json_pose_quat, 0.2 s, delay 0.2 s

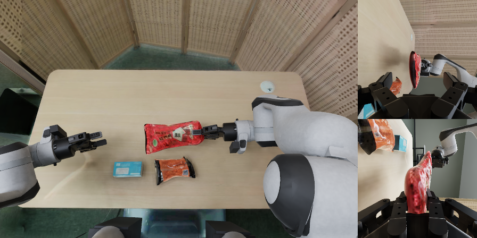R 438 -85 142, -6 99 -12, 0 12 99, 25. L 389 275 190, 36 -92 -16, 5 -15 99, 85. Camera 206 -20 903, 36 1 -93, 4 -100 0
{"right": {"position": [0.438, -0.085, 0.142], "rotation": [0.023, 0.020, -0.748, -0.663], "gripper": 0.025}, "left": {"position": [0.389, 0.275, 0.190], "rotation": [0.637, 0.748, 0.138, 0.123], "gripper": 0.085}}

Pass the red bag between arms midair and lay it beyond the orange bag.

{"right": {"position": [0.413, -0.139, 0.134], "rotation": [0.020, 0.019, -0.756, -0.654], "gripper": 0.000}, "left": {"position": [0.387, 0.279, 0.194], "rotation": [0.646, 0.744, 0.130, 0.113]}}
